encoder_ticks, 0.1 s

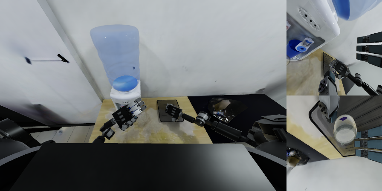R joints 113 -33 -142 -80 36 4 -35, 494 -374 58, 25 -74 -63, -96 -25 -8, 89, tips -108 -51 140, -143 -153 137, -115 -171 137, -90 -190 129. L joints -71 -93 -104 82 -125 -92 -19, 366 44 309, 65 -41 -64, 57 -29 77, 107, tips -109 46 142, -153 166 134, -128 188 132, -102 206 124. Torso joints 105. Base. Camera 40 1 891, 66 0 -75, 0 -100 1
3339,1676,428,1137,2463,2097,1654,89,-108,-51,140,-143,-153,137,-115,-171,137,-90,-190,129,1236,993,860,2985,628,1002,1836,107,-109,46,142,-153,166,134,-128,188,132,-102,206,124,105,0,0,2048

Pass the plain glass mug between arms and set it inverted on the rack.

3336,1675,433,1137,2461,2097,1654,91,-108,-50,140,-144,-154,138,-117,-173,137,-92,-192,129,1236,993,860,2985,628,1002,1836,106,-109,46,142,-154,167,134,-128,188,132,-102,206,124,105,0,0,2048
